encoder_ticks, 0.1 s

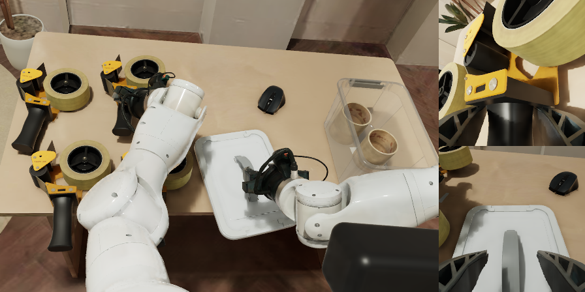R joints 0 -59 -35 -117 110 -14 -60, 446 -18 109, 74 21 -64, 29 -96 2, 57. L joints 39 -77 -43 -40 -38 52 40, 646 317 44, 52 55 -66, 4 -78 -62, 44. Camera -33 203 853, 57 -14 -81, 0 -99 17
2044,1379,1644,714,3299,1884,1367,57,2491,1174,1554,1589,1611,2644,2498,44

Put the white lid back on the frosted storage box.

2044,1379,1644,714,3299,1884,1367,56,2485,1165,1566,1616,1618,2624,2492,0
